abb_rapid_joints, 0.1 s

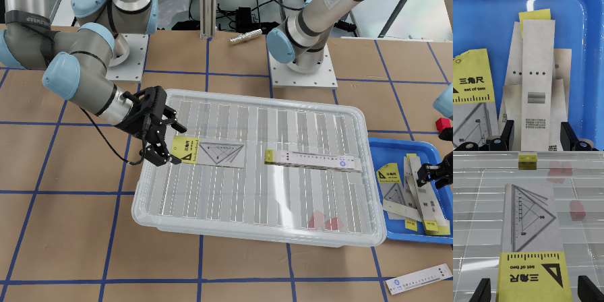R joints 90 -82 117 -131 -48 -82, 498 -58 191, 6 67 -74, 100 -9 0, 87. L joints -48 -117 -103 -49 90 -132, 536 671 53, 2 2 -100, 12 99 2, 51. Camera 870 7 830, -49 6 -87, 2 100 6
T_ROB_R: MoveAbsJ [90.3,-81.8,117.4,-131.2,-47.8,-82.3], vmax, fine, tool0;
T_ROB_R: g_MoveTo 87.3;
T_ROB_L: MoveAbsJ [-48.3,-116.7,-102.9,-48.8,89.5,-131.8], vmax, fine, tool0;
T_ROB_L: g_MoveTo 51.0;

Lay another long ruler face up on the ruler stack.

T_ROB_R: MoveAbsJ [90.3,-82.2,117.0,-130.5,-47.7,-82.3], vmax, fine, tool0;
T_ROB_R: g_MoveTo 87.8;
T_ROB_L: MoveAbsJ [-48.5,-117.2,-102.5,-48.9,89.8,-132.0], vmax, fine, tool0;
T_ROB_L: g_MoveTo 50.9;
